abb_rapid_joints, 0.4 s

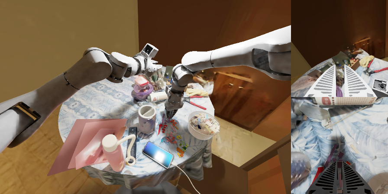R joints 46 -26 -126 -72 148 -48 -35, 550 -139 43, 8 2 -100, 23 -97 0, 12. L joints 2 40 47 -122 -57 53 22, 678 -52 345, 79 -50 -36, -60 -73 -32, 23. Base. Camera 55 24 648, 75 -1 -66, -1 -100 1
T_ROB_R: MoveAbsJ [46.5,-26.0,-126.1,-72.3,148.4,-47.6,-35.0], vmax, fine, tool0;
T_ROB_R: g_MoveTo 11.8;
T_ROB_L: MoveAbsJ [2.2,39.8,47.3,-121.8,-57.4,53.3,22.3], vmax, fine, tool0;
T_ROB_L: g_MoveTo 23.0;
Set_base [0.0,0.0,0.0];

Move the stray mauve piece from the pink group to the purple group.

T_ROB_R: MoveAbsJ [44.1,-23.3,-124.4,-65.1,137.6,-53.1,-25.7], vmax, fine, tool0;
T_ROB_R: g_MoveTo 8.6;
T_ROB_L: g_MoveTo 23.5;
